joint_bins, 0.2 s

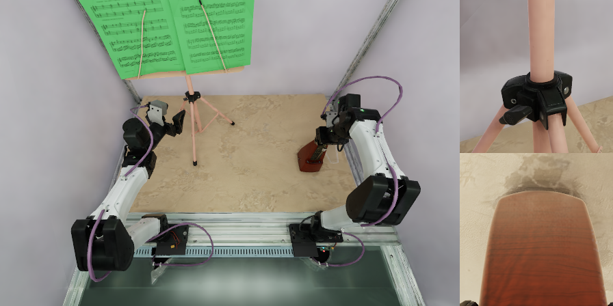R joints -9 86 79 -64 -3 -9, 327 -343 183, 32 -1 -95, 2 -100 1, 47. L joints -1 65 41 22 25 0, 383 236 308, 91 -41 -3, -41 -91 1, 70. Camera -111 26 845, 50 1 -87, 0 -100 -1

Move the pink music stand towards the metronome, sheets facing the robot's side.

128 128 128 128 128 128 108 128 128 128 128 128 128 205
